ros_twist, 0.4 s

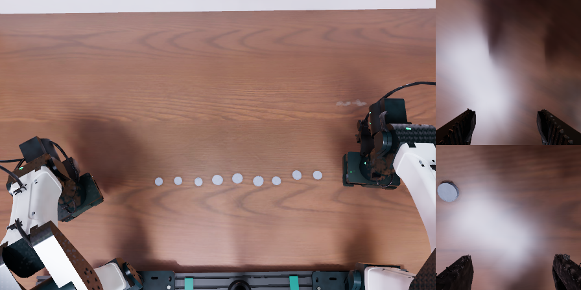R 232 -261 93, -1 1 -100, -8 -100 -1, 59. L 185 363 56, -1 -1 -100, 52 -85 0, 38. Camera 30 25 906, 33 4 -94, 0 -100 -4

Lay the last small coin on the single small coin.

right_twist: {linear: {x: -0.008, y: -0.008, z: -0.044}, angular: {x: 0.00, y: 0.08, z: -0.02}}
right_gripper: {position: 0.060}
left_twist: {linear: {x: 0.000, y: 0.000, z: 0.000}, angular: {x: 0.00, y: 0.00, z: 0.00}}
left_gripper: {position: 0.039}
